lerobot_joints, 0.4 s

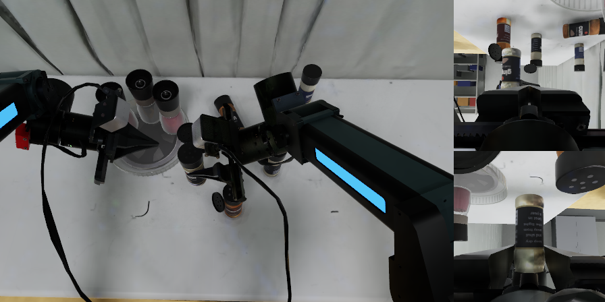R joints 22 129 90 -25 -60 -62, 391 68 167, -13 88 -45, -99 -14 0, 37. L joints 8 135 99 -67 67 105, 424 145 174, 3 -93 -38, 100 3 -1, 0. Camera 149 1 719, 44 2 -90, 3 -100 -1
{"right_j1.pos": 21.8, "right_j2.pos": 129.4, "right_j3.pos": 89.9, "right_j4.pos": -25.5, "right_j5.pos": -60.0, "right_j6.pos": -61.6, "right_grip.pos": 45, "left_j1.pos": 7.7, "left_j2.pos": 135.0, "left_j3.pos": 98.5, "left_j4.pos": -67.4, "left_j5.pos": 67.3, "left_j6.pos": 104.5, "left_grip.pos": 0}

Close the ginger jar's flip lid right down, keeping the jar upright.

{"right_j1.pos": 22.6, "right_j2.pos": 135.7, "right_j3.pos": 98.6, "right_j4.pos": -36.1, "right_j5.pos": -63.3, "right_j6.pos": -70.9, "right_grip.pos": 22, "left_j1.pos": 7.7, "left_j2.pos": 135.0, "left_j3.pos": 98.6, "left_j4.pos": -67.4, "left_j5.pos": 67.3, "left_j6.pos": 104.5, "left_grip.pos": 0}
